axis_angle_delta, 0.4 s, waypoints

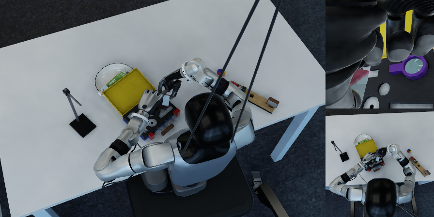R 274 20 158, -70 51 -50, 68 69 -26, 19, tips -41 77 128, -38 110 128, -32 75 77, -47 78 73, -57 80 60. L 265 34 152, 14 -76 -64, 66 -41 63, 59, tips 8 62 135, 7 136 131, 14 82 77, 29 84 75, 42 84 66. Camera -418 243 1305, 49 -14 -86, -28 -96 0

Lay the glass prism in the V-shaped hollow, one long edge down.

right position: 0.0 0.0 0.0; rotation: -0.32 -0.55 0.77 0.1; gripper: 0.2; thumb: 0.0 0.0 0.0; index: 0.0 0.1 0.0; little: 0.0 0.0 0.0
left position: 0.1 0.0 0.0; rotation: 0.83 -0.34 0.43 0.2; gripper: 0.0; thumb: 0.2 0.7 -0.1; index: 0.3 -1.0 0.1; little: 0.0 0.0 0.0
